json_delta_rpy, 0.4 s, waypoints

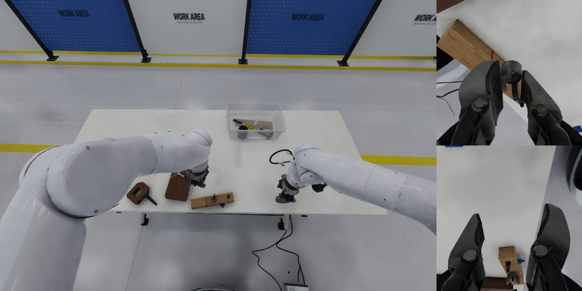R 430 -224 89, 0 7 -100, -100 -2 -1, 53. L 475 96 99, 0 0 -100, 89 -46 0, 17. Camera 174 14 808, 56 2 -83, 3 -100 -1

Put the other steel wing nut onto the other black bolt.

{"right": {"position": {"x": 0.0, "y": 0.1, "z": 0.0}}, "left": {"position": {"x": -29.5, "y": -82.8, "z": -14.8}, "rotation": {"roll": 0.0, "pitch": 0.0, "yaw": -2.8}, "grip": 0.00}}
